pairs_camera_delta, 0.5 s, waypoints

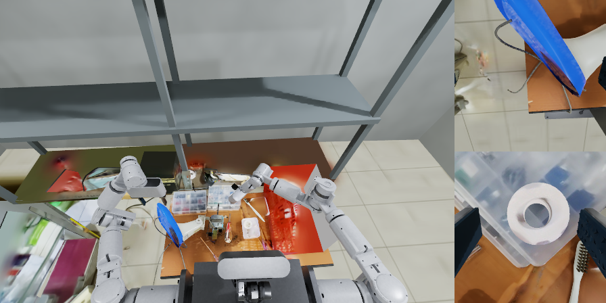R 44 263 1238, -27 39 88, 70 -55 46, 64. L -352 248 1014, 4 65 76, 100 -2 -3, 94. Camera 1224, -1 -65 -76

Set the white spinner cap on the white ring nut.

R: position x=+68 y=+107 z=-72 rotation rx=-0.4 ry=+1.2 rz=+2.0 grip=-7 | L: position x=+0 y=+0 z=+0 rotation rx=+0.0 ry=+0.0 rz=-0.1
